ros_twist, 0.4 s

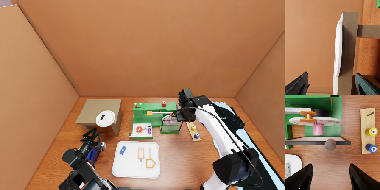R 359 -162 242, 27 1 -96, 4 -100 0, 49. L 279 369 214, 96 -27 1, 0 -4 -100, 62. Camera -41 52 863, 70 5 -71, 3 -100 -3

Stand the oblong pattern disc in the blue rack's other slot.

right_twist: {linear: {x: 0.000, y: 0.000, z: 0.000}, angular: {x: 0.00, y: 0.00, z: 0.00}}
right_gripper: {position: 0.050}
left_twist: {linear: {x: 0.016, y: -0.016, z: -0.010}, angular: {x: -0.01, y: 0.02, z: -0.03}}
left_gripper: {position: 0.062}
